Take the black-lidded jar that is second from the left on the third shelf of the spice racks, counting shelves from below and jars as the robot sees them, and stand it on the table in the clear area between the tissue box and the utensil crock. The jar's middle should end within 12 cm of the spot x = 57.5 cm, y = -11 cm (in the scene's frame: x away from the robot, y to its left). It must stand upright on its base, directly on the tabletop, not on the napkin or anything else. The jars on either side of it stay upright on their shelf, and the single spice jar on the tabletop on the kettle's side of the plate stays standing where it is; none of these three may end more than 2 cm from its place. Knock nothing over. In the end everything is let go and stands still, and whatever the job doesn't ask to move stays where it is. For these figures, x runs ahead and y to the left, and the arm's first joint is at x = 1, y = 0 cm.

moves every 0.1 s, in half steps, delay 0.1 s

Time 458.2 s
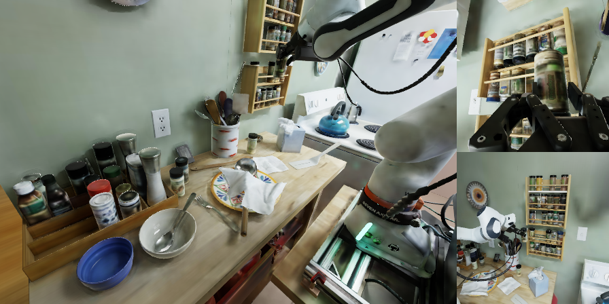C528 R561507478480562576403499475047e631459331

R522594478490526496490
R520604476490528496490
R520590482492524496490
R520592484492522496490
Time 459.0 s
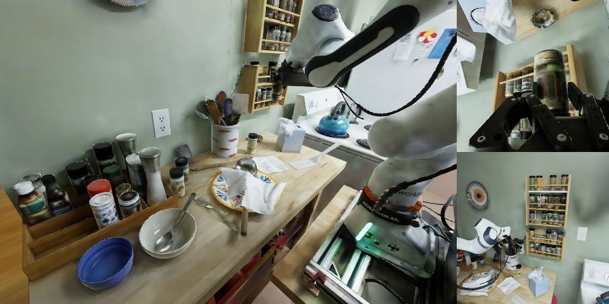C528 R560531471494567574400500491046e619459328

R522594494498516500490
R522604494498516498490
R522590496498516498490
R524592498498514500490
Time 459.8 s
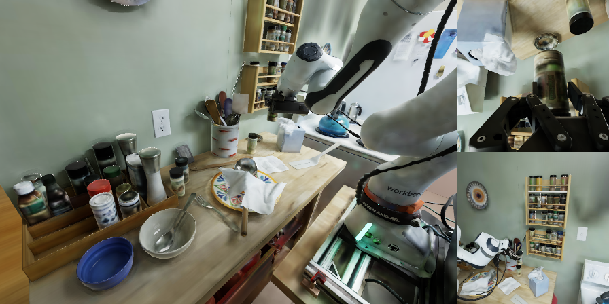C528 R559556468499568573400499498046e600460332

R530566504500512498490
R528556504502510498490
R532548506504510498490
R534538506504510496490
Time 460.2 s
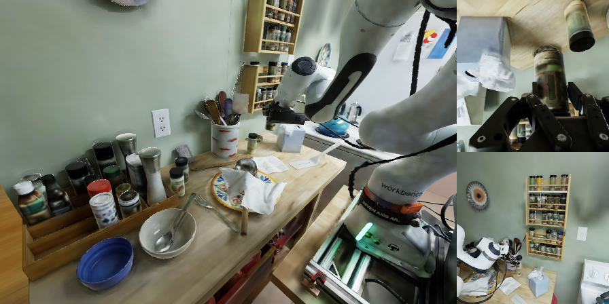C528 R558565467499570572400498500046e590463335

R536532506504512496490
R534528508504512496490
R532526508504510496490
R532526508504510498490
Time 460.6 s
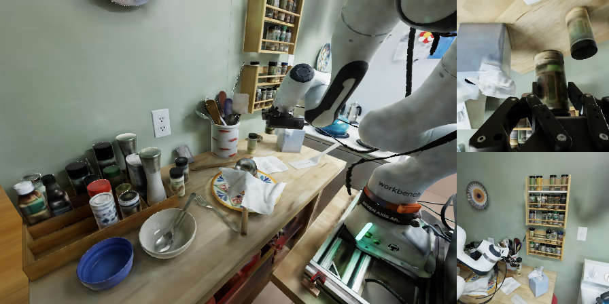C528 R558570467500570572400499501046e583466336

R534524508504510498490
R534520508504510498490
R534514510504510496490
R534510510504510496490
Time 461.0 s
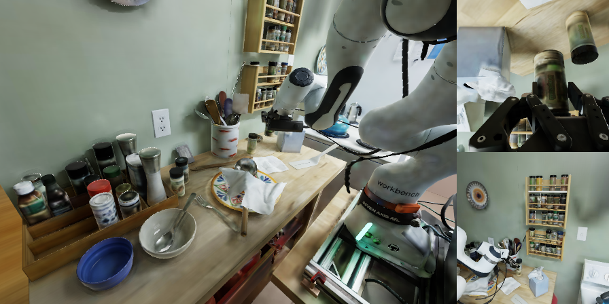C528 R558572467499570572400499500046e580468336

R532508510504510498490
R532508510504510498490
R532508510504510498490
R528506508504510498490
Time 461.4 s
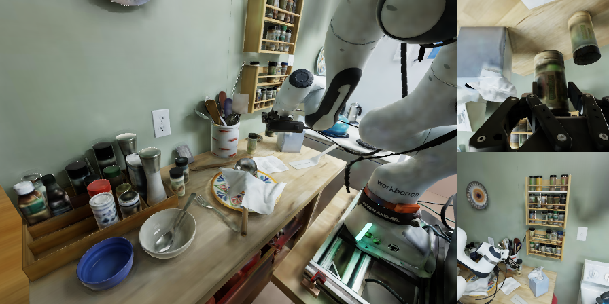C528 R559573467501569572400499502046e578469335

R518502506502506500490
R508498502
hold
hold
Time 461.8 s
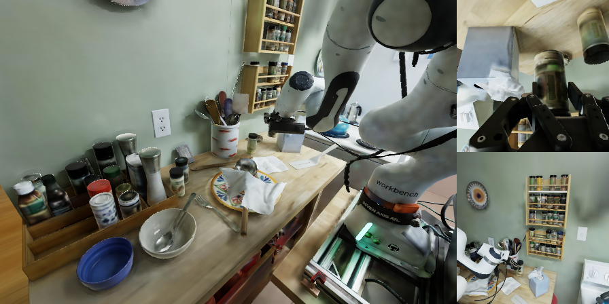C528 R562573468504568573400500505046e575471335

hold
hold
R500524512
R502548526
R506570538
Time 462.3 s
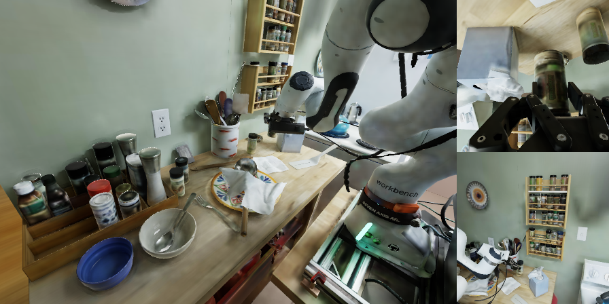C528 R562575468503568573400499505046e573472336

R508578548
R504578546504502496490
R498572542506500496490
R492556532506500496490
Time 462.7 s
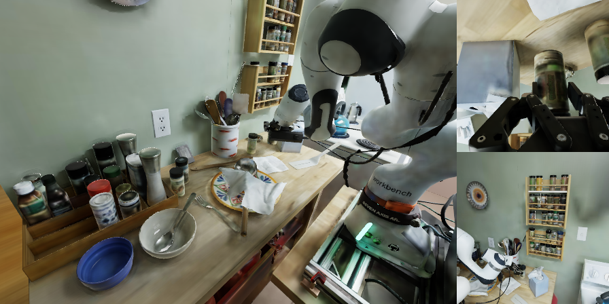C528 R564587472503570571400498505046e561481344

R490546524506498496490
R486538520506498496490
R484532516e470546510
R484526516e478534512
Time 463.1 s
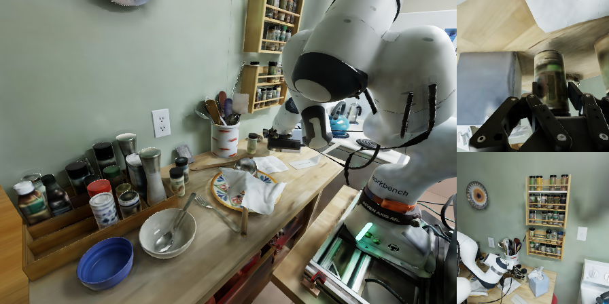C528 R565595474504569572400500506046e552492348

R484522514
R484516512
R484514514
R482508514
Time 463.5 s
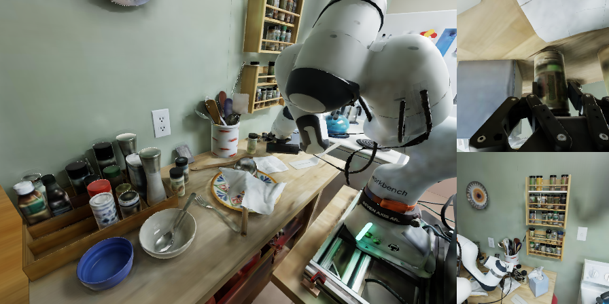C528 R565599474505569573400500507046e550497348

R482510514
R482510514
R482506512e498502514
R482506510e500498514
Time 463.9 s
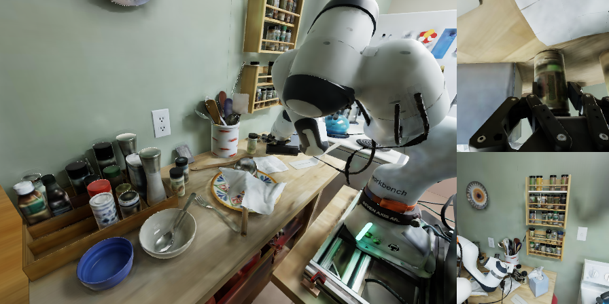C528 R566601474505568573400500507046e548499349

R482504508
R484504504
R484504504
R484504504
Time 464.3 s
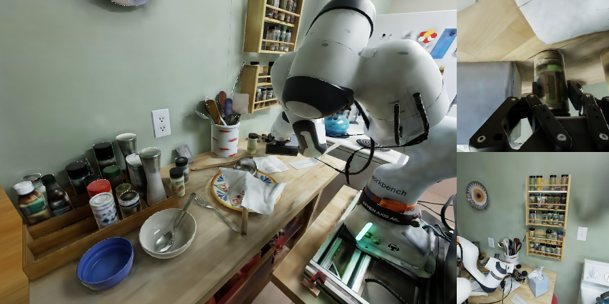C528 R565601475505567574400500507046e548499349

R484504502
R486504500
R490504498
R494504496
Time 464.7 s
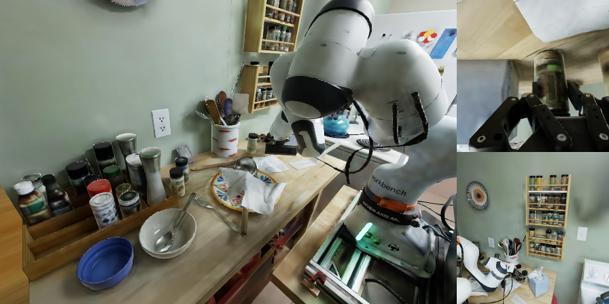C528 R564601476504567574400501505046e548499350

R496504494
R498504494
R498504494
R498504494
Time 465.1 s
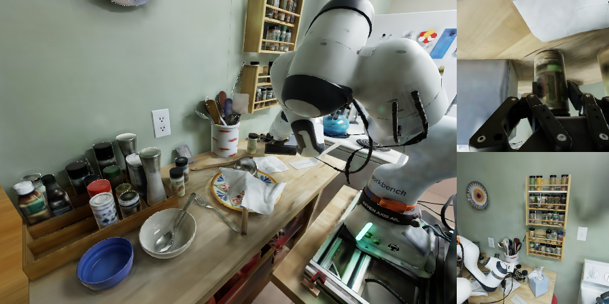C528 R564601476504567574400500505046e548499350

R498504494
R500504494
R500504496
R502504496
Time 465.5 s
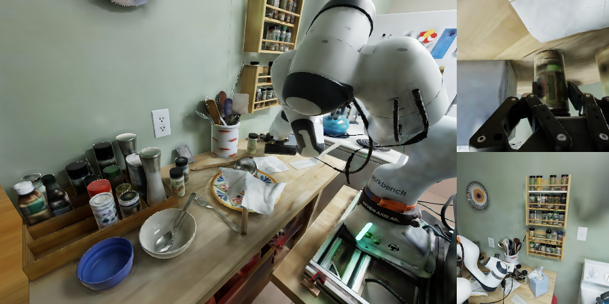C528 R563601476503568574400500505046e548498351

R502504496
R502504496498500500516
R502504496498500500516
R502504496498500500516
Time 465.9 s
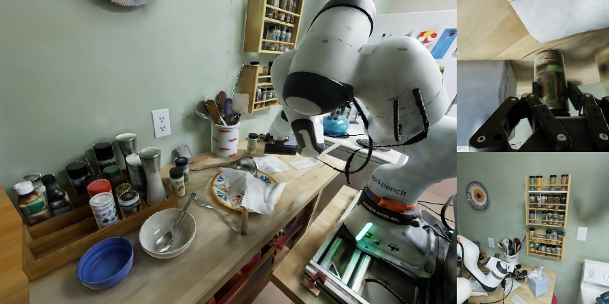C528 R563601476503568573400500505049e548498351

R504500500500502500509
R506492506
R506490506
R506490506
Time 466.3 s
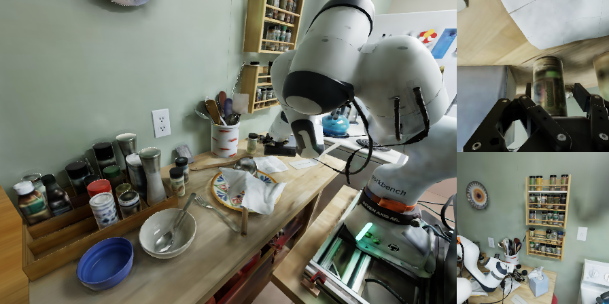C528 R563603475503569572400500504062e548498351

R504490506
R502492504
R502496502
hold
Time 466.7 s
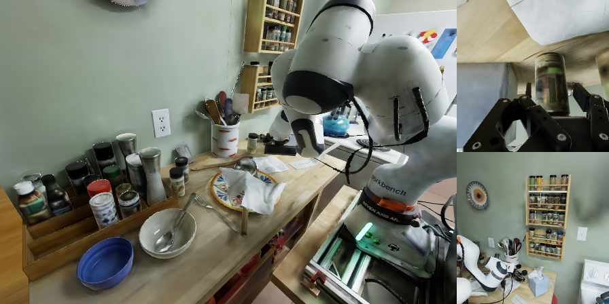C528 R563602476504568573400500505062e549498351

R498484486
R498468474
R498440462
R498422450
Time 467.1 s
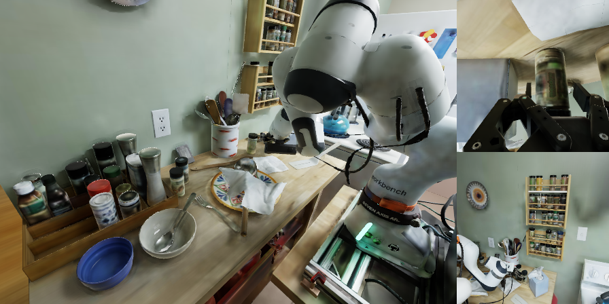C528 R563599476504567574400500505062e550496349

R497406448
R500398450
R502432458492498500500
R502470468492496502500
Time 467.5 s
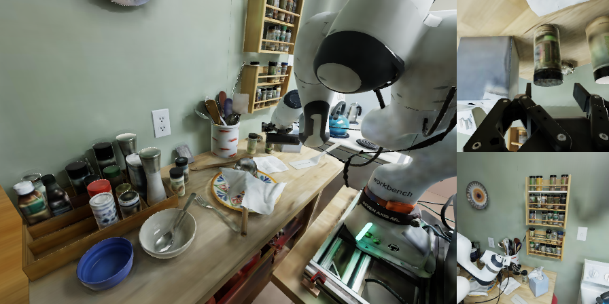C528 R563583472505565575400500506062e559485339

R502500476492496500500
R502508488
R500502494
hold
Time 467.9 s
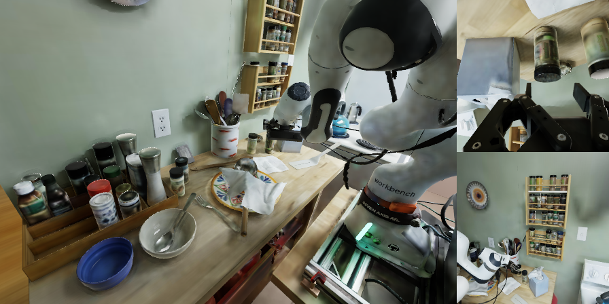C528 R563582469504568573400499506062e567477338

hold
hold
hold
hold
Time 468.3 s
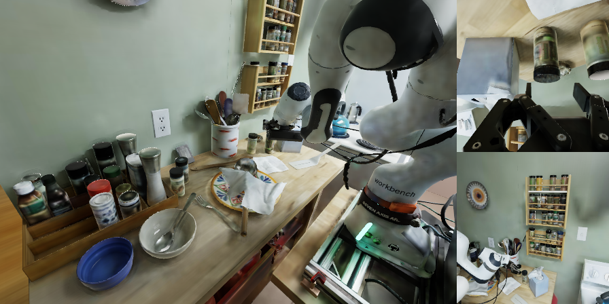C528 R563582468504568573400500505062e567477337

hold
hold
hold
hold
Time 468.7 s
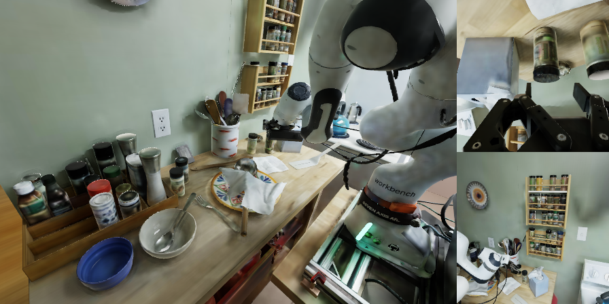C528 R563582468504568573400500505062e567477337

hold
hold
hold
hold
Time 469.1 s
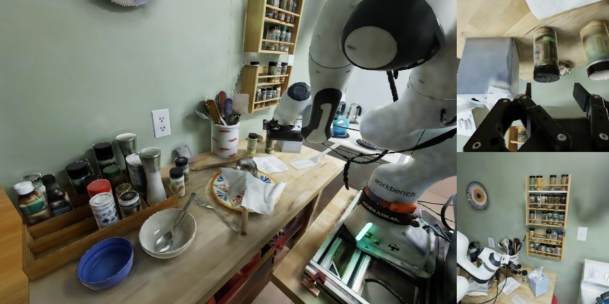C528 R563582468504568573400500505062e567477337

hold
hold
hold
hold
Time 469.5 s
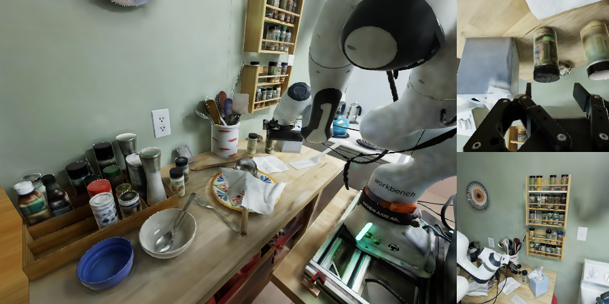C528 R563582468504568573400500505062e567477337

hold
hold
